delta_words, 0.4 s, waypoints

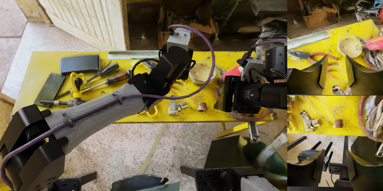R 274 452 154, -14 91 40, 99 16 0, 50. L 146 450 319, 47 31 82, 88 -24 -42, 41. Camera 613, 2 92 38, 100 -3 0

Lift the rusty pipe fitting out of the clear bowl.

done
